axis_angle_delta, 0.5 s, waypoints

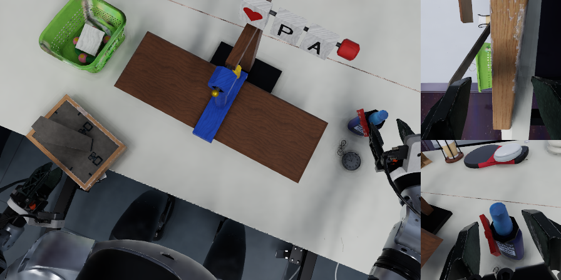R 400 -271 137, 82 47 -33, 50 -87 0, 45. L 103 300 16, 97 -24 2, 1 0 -100, 54. Camera 133 -37 833, 18 7 -98, 37 -93 0

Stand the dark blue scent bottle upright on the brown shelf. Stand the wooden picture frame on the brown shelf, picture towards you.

right position: 1.5 0.9 -1.1; rotation: -0.65 0.74 0.15 1.1; gripper: 4.5
left position: 2.1 -0.4 -0.2; rotation: 0.01 0.15 -0.99 4.9; gripper: 5.5
